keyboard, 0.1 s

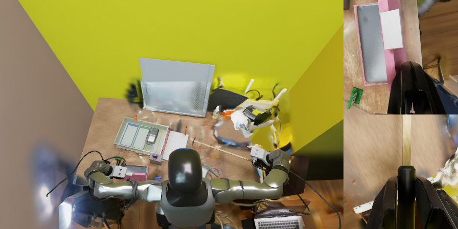R 406 1045 315, -31 94 14, 41 0 91, 18. L -277 1064 247, 44 90 -9, -17 -1 -98, 0. Camera 1156, -2 87 50, 100 2 0

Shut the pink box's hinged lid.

R> x18 L> r1 w4
